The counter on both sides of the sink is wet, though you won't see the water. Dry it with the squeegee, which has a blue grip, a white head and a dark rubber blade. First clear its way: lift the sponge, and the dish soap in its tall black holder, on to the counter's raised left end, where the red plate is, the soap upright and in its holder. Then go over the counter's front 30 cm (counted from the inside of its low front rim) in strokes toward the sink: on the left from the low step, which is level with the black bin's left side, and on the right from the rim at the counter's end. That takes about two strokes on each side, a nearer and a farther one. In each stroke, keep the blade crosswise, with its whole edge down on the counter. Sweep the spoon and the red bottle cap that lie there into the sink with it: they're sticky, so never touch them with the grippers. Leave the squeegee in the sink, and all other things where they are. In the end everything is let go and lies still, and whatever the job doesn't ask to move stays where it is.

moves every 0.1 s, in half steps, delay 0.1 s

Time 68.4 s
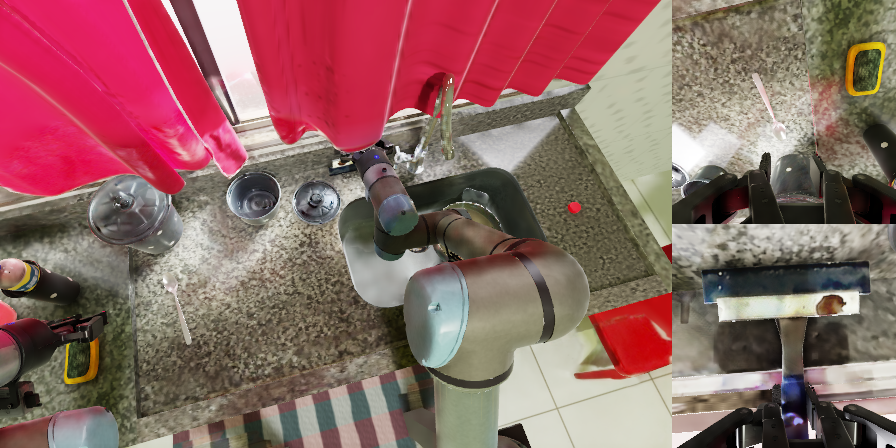C569 R513697392475534590403494475025 L391670271503592539400506492042

R508486479498502508490
R507486481498502508490
R507486483498502506490
R506490487
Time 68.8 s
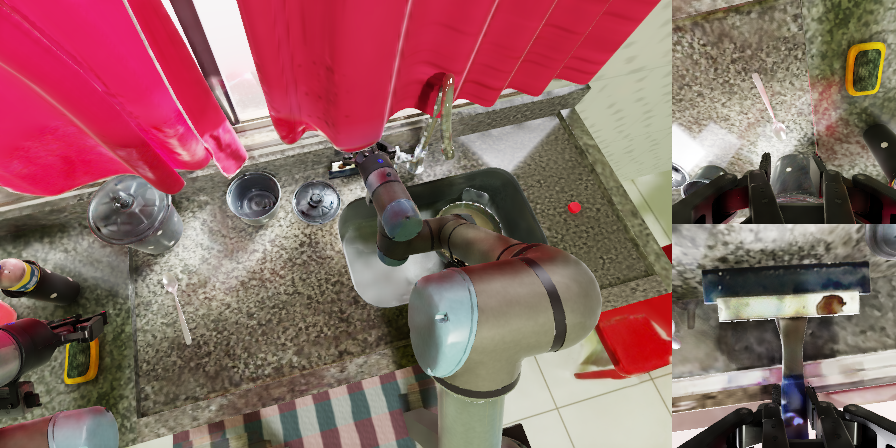C569 R514695389474535590403489477025 L391670271503592539400506492042

R506492487501502504490
R503492488
R506490487501502504490
R505490489499502504490
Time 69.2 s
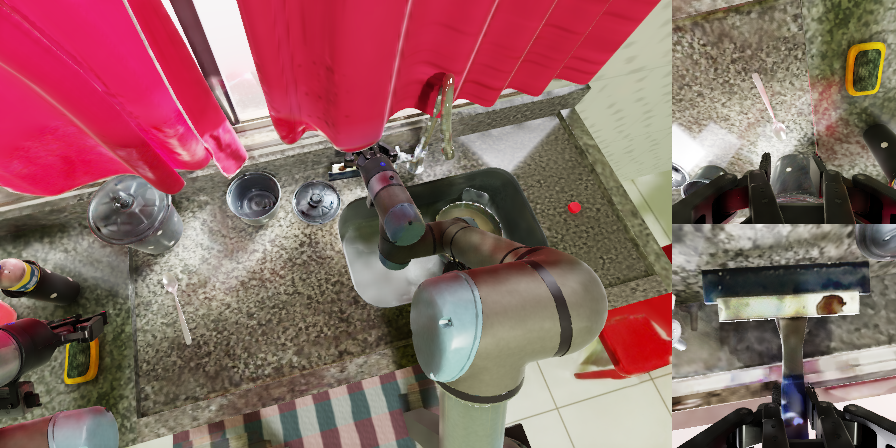C569 R515694387474534590403487477025 L391670271503592539400506492042

R505492491
R502492492
R504494493499502502490
R504492493
